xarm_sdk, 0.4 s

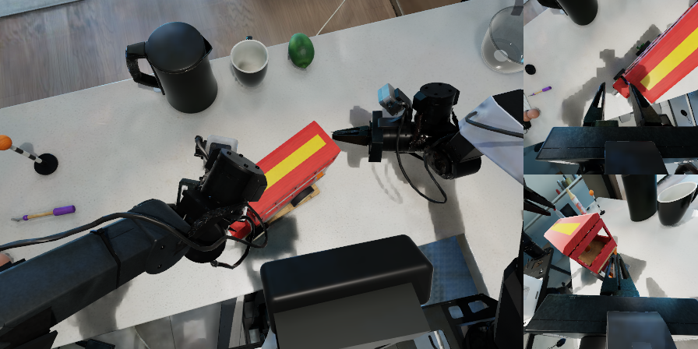R 398 -148 156, 28 92 -26, 79 -38 -49, 0. L 317 100 242, 50 -8 -86, -33 -94 -11, 37. Camera 169 52 816, 26 -5 -96, -18 -98 0
right.set_servo_cartesian([398.1, -148.4, 155.7, -117.7, -56.5, 6.6])
right.set_gripper_position(0)
left.set_servo_cartesian([317.3, 99.5, 241.8, -172.8, -29.8, -23.2])
left.set_gripper_position(309)

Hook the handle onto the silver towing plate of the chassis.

right.set_servo_cartesian([397.9, -148.2, 155.7, -117.6, -56.5, 6.6])
left.set_servo_cartesian([319.5, 163.9, 216.2, -167.2, -32.2, -9.0])
left.set_gripper_position(305)
